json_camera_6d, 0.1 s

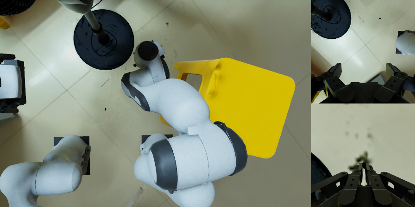R -67 -198 988, -13 -6 99, 60 79 12, 5. L -371 -52 540, -12 -7 99, 1 100 7, 85. Camera 1033, 12 8 -99
{"right": {"position": [-0.067, -0.198, 0.988], "rotation": [0.791, -0.608, 0.065, 0.598, 0.792, 0.122], "gripper": 0.005}, "left": {"position": [-0.371, -0.052, 0.540], "rotation": [0.993, -0.016, 0.116, 0.008, 0.997, 0.070], "gripper": 0.085}}

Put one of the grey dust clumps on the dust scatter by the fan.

{"right": {"position": [-0.068, -0.208, 0.991], "rotation": [0.790, -0.612, 0.036, 0.603, 0.786, 0.135], "gripper": 0.000}, "left": {"position": [-0.371, -0.052, 0.540], "rotation": [0.993, -0.016, 0.116, 0.008, 0.998, 0.070], "gripper": 0.085}}
